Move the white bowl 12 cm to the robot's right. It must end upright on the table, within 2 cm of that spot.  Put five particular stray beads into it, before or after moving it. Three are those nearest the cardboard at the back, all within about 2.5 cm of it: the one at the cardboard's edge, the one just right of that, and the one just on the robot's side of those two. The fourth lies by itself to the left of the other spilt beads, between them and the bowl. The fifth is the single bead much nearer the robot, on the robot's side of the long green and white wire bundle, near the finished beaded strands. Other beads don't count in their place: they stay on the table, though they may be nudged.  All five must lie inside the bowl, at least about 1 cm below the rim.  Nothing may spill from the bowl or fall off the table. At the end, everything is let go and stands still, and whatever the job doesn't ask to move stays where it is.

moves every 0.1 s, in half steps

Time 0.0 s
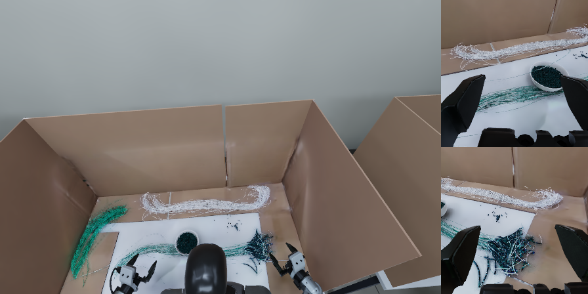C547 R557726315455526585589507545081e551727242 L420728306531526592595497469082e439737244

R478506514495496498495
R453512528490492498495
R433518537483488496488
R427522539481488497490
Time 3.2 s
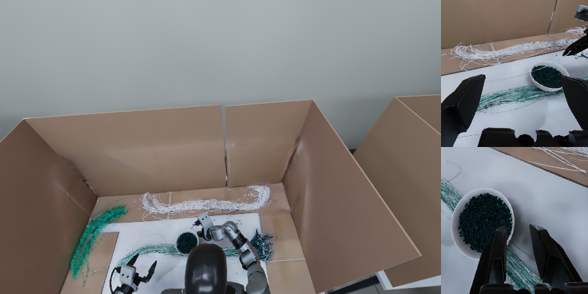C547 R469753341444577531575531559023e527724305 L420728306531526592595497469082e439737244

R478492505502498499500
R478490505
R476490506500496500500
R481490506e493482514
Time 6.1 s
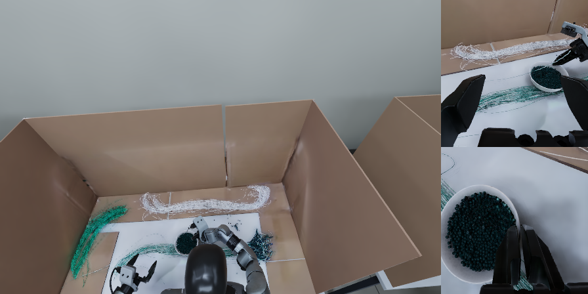C547 R463762341444577529574531560003e524724305 L420728306531526592595497469082e439737244

R503504501
R503504501
R503498501
R503492501
R503482501
R500474500
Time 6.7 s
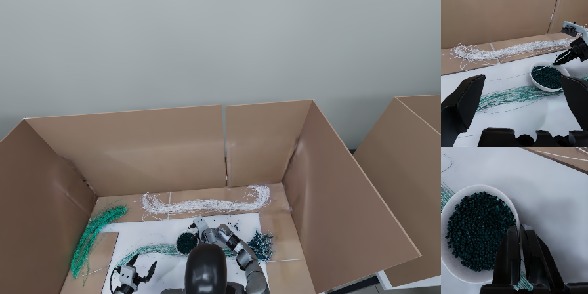C547 R464762341446579530575529559003e523724305 L420728306531526592595497469082e439737244

R497476499
R494480500500498506497
R487480501501498508497
R487482501501498508497
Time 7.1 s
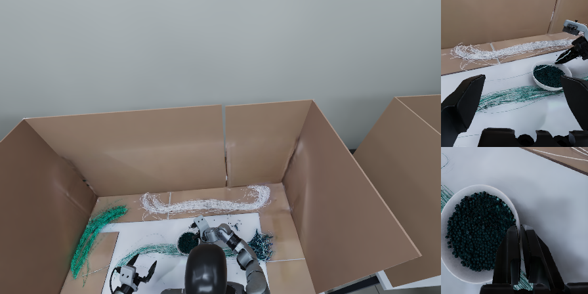C547 R465761341448580530576528559003e524723306 L420728306531526592595497469082e439737244

R487482501501498508497
R487482501501498508497
R489486500500498506497
R492490501
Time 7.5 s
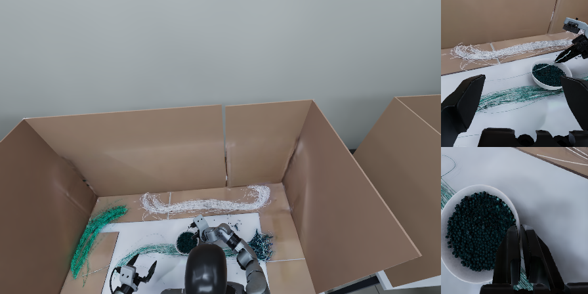C547 R464759341445578530575530560003e524723306 L420728306531526592595497469082e439737244

R496496502
hold
hold
hold
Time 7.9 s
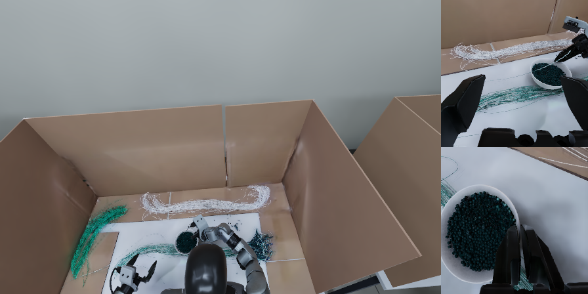C547 R463759341444578530574530560003e524723306 L420728306531526592595497469082e439737244

hold
R522500502
R545500503
R562500502
R562498498
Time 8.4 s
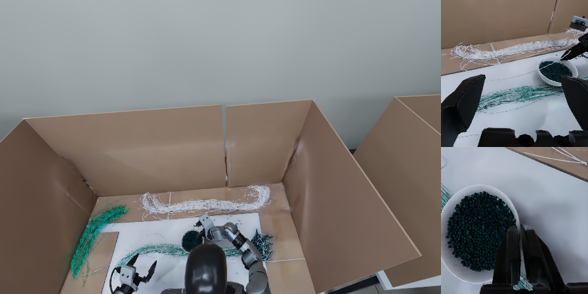C547 R472759342446578531575529559003e530723305 L420728306531526592595497469082e439737244

R561498496
R562496498
R563498500
R565498499
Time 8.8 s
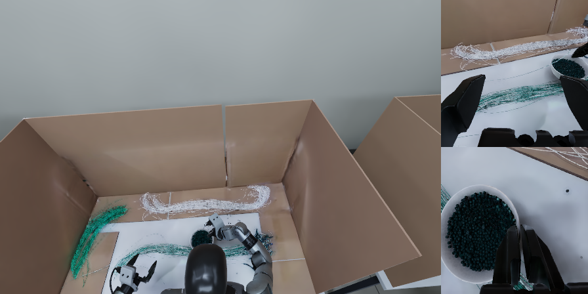C547 R484759343445578530575530560003e540723304 L420728306531526592595497469082e439737244

R558500498
R552500500
R540508503
R534516503
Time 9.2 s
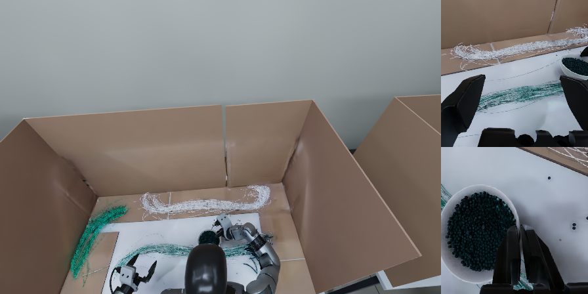C547 R492759343444578529574531560003e546722302 L420728306531526592595497469082e439737244

R520520502
R512520502
R507516501
R510516502
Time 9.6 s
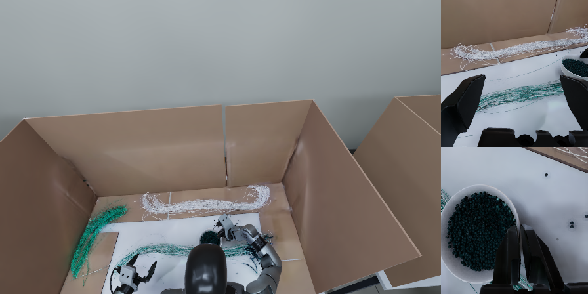C547 R493761343443577529573531561003e547722301 L420728306531526592595497469082e439737244

R509514501
R509510501
R507508501499504498515
R507508501499504498515
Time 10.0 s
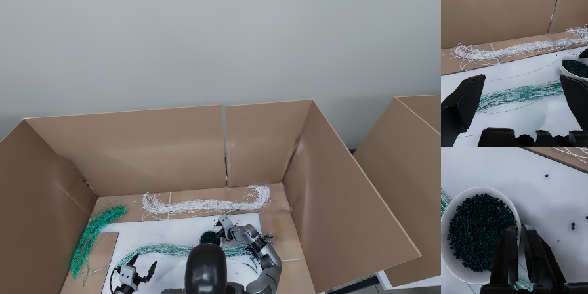C547 R492761343442576530573532561011e547722301 L420728306531526592595497469082e439737244

R511510500498502496511
R514512498498502494500
R513512499
R510510498
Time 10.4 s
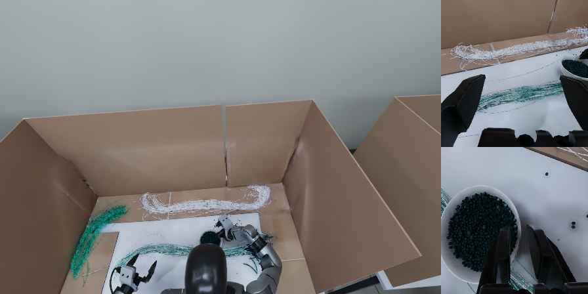C547 R493762343443577529573532560017e547722300 L420728306531526592595497469082e439737244

R508506499
R507492501
R506478504
R508458508
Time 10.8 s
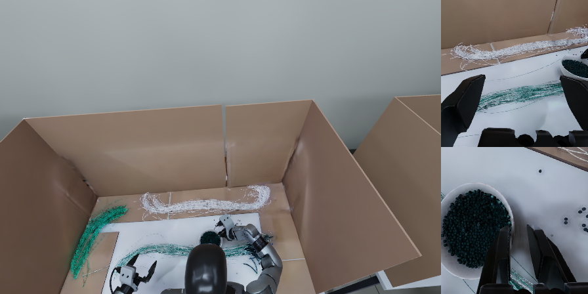C547 R495761343445578530575530559017e548722301 L420728306531526592595497469082e439737244

R506444508
R502460506
R497480499
R496492500
